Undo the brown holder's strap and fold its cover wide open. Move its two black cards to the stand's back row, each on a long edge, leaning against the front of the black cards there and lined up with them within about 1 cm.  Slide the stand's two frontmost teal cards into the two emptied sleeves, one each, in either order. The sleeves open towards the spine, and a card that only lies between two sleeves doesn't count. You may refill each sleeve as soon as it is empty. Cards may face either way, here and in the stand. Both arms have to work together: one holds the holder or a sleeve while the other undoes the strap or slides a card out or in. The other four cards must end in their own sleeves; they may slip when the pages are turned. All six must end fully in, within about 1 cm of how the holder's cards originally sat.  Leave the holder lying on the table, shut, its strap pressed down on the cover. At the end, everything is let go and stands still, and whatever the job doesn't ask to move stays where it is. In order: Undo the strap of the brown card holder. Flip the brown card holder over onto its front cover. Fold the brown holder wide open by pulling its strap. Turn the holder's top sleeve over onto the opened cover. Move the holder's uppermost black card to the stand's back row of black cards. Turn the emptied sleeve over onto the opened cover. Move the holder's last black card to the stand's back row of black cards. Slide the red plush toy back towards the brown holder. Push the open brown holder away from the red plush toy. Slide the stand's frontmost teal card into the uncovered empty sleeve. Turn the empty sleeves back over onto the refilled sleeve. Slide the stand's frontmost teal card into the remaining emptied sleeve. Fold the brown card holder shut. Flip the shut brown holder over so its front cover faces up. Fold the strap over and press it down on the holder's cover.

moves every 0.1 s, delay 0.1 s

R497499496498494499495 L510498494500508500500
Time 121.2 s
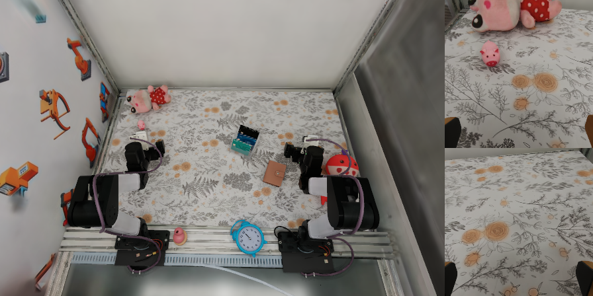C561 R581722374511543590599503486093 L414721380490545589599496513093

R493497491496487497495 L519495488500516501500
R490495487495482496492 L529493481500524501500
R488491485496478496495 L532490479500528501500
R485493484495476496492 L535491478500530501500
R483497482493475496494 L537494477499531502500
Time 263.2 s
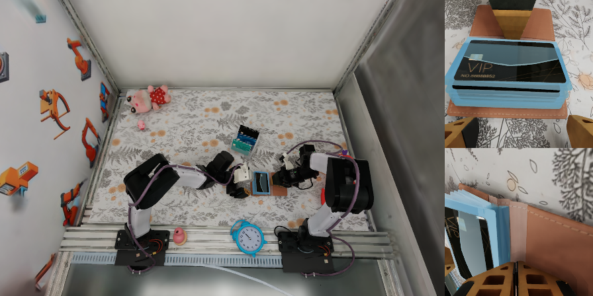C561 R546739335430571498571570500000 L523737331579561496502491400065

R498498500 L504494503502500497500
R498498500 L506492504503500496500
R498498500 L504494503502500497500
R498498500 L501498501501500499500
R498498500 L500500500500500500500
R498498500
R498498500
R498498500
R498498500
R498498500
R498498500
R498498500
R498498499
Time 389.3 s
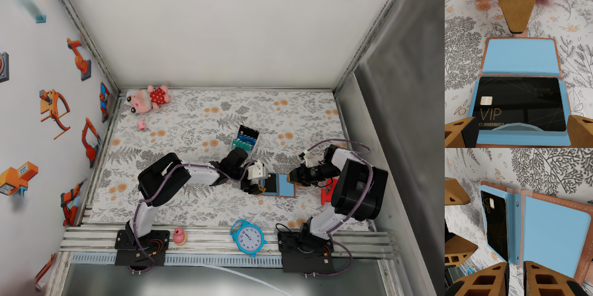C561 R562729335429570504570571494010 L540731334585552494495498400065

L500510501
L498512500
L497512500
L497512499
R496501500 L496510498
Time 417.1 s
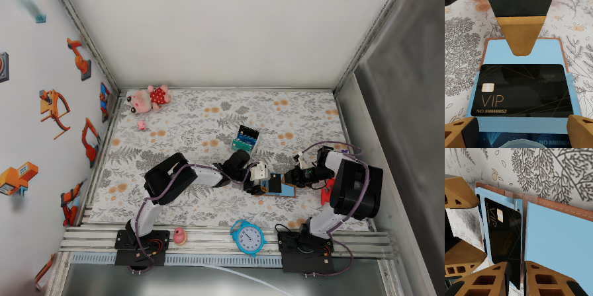C561 R558733334429570504570571495010 L542734334586550495495499400065

L497503498
L497503498
L497503498
L497503498
L497503498
L498503498
L498503498
L499502498
L499502498
L500502498
L500502498
L500502498
L500501498
L500501498
L500502498
L500501498
L500501498
R499502499
R499504499500501501500 L500501499
R498505499500502501500 L500501500500500500500
R497507499500503502500
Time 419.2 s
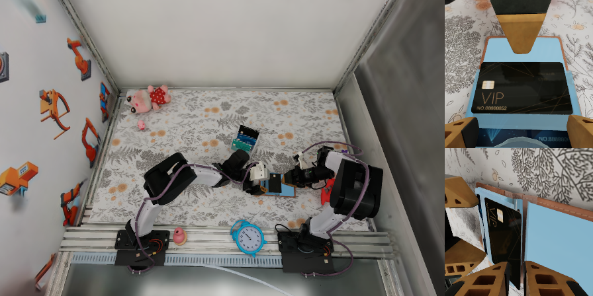C561 R557733335428570504570572495010 L542734334586551495495499400065

R498506499
R498506498
R498505498
R498505497
R498505497
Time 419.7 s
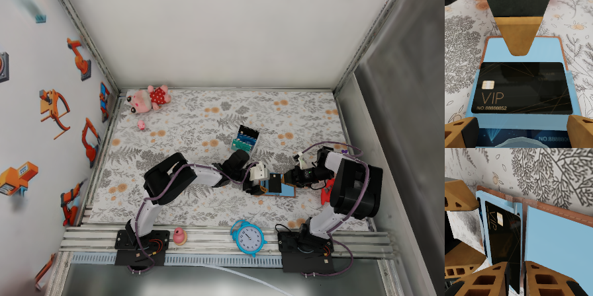C561 R557734335428569505569572495010 L542734334586551495495499400065

R498505497
R498504497
R498504496
R499504496
R498505496
R498505496
R498504496
R498504496
R497506496
R496508496
R497508496
R497507497
R497506497
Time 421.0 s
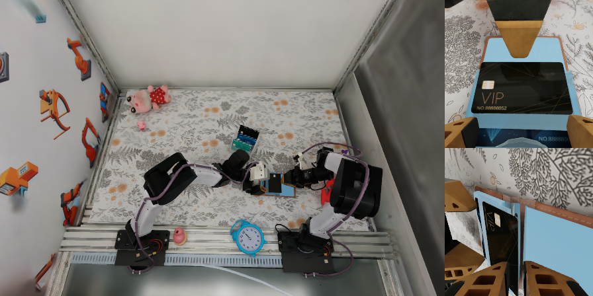C561 R557735335428569506569572495010 L542734334586551495495499400065

R497505497
R497505496
R497505496
R497505496
R497505496
R497505496
R497504497
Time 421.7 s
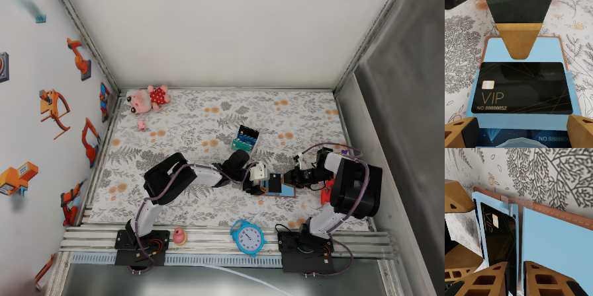C561 R557735335428569506569573494010 L542734334586551495495499400065

R498502499
hold
hold
hold
hold
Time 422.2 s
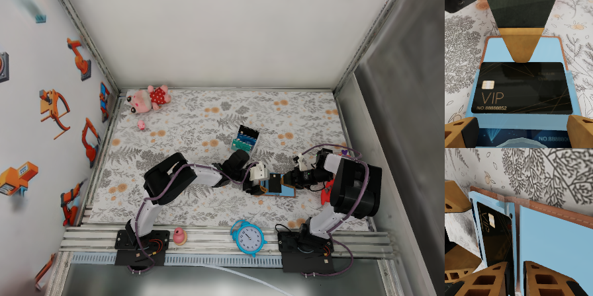C561 R557736334428569506568573493010 L542734334586551495495499400065

R497501499
R495501499499498500500
R495501499
R496500500
hold
hold
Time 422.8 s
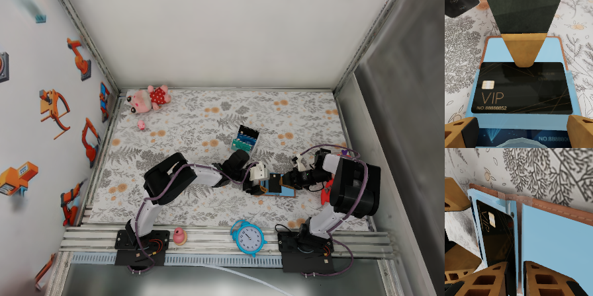C561 R556736334427569505568573493010 L542734334586551495495499400065

hold
R500500501500500500495
R500500500500500500495
R501500500500500500495
hold
hold
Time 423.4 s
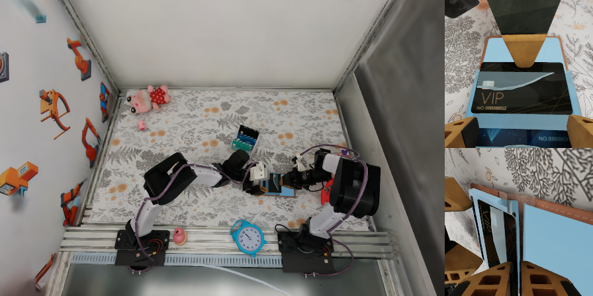C561 R555736334427568505568573493004 L542734334586551495495499400065

hold
R502500500500500500508
R503499500
R505499500
R507498499
R511498499
R514497499
R518497499
R520497499
R522496499500499497500
